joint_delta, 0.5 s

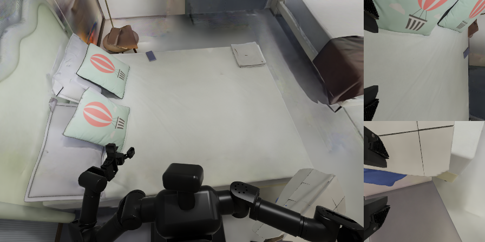R joints -63 -126 113 -31 -72 56 92, -185 -764 339, 38 2 -92, -85 -37 -36, 50. L joints 28 47 48 -142 85 63 18, 408 358 279, 81 -15 -57, -16 -99 3, 82. Camera -92 15 1394, 51 -3 -86, -8 -100 -2

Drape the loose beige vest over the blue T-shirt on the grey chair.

R688362358293477504431501
